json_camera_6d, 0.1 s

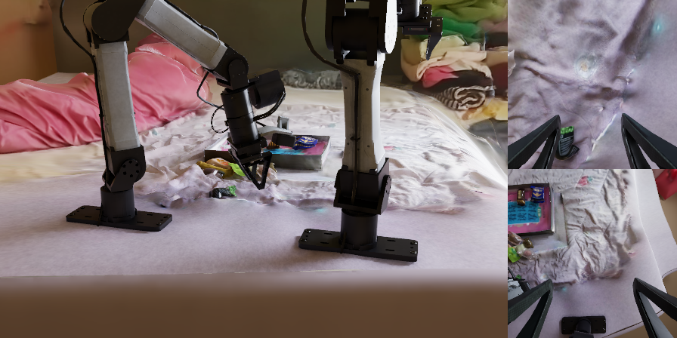R 294 -233 1130, 14 70 70, 96 7 -27, 98. L 4 19 1202, 23 92 32, 26 26 -93, 71. Camera 420, 0 -96 -29
{"right": {"position": [0.294, -0.233, 1.130], "rotation": [0.238, -0.709, 0.664, 0.961, 0.072, -0.268], "gripper": 0.098}, "left": {"position": [0.004, 0.019, 1.202], "rotation": [0.937, -0.297, 0.183, 0.264, 0.259, -0.929], "gripper": 0.071}}

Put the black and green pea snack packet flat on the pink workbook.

{"right": {"position": [0.294, -0.233, 1.130], "rotation": [0.238, -0.710, 0.663, 0.961, 0.072, -0.268], "gripper": 0.098}, "left": {"position": [-0.015, -0.002, 1.205], "rotation": [0.930, -0.351, 0.108, 0.210, 0.268, -0.940], "gripper": 0.070}}
